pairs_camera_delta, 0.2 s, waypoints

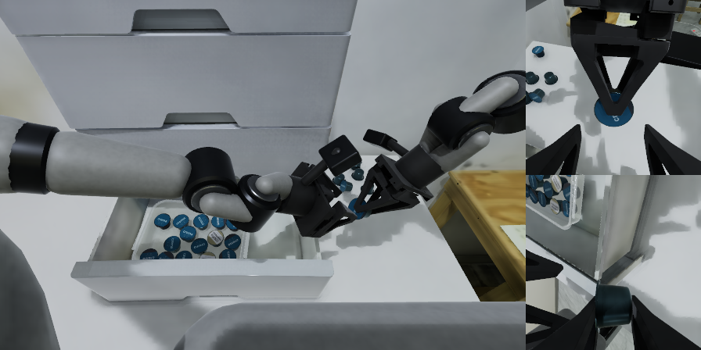R 182 58 463, -56 64 54, 80 23 55, 25. L 135 52 442, 83 20 52, 26 69 -68, 52. Base. Camera 596, 0 -70 -72

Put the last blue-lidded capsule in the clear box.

R: grip=-3 | L: grip=+1 | base forward=+0 left=+0 turn_left=+0.0
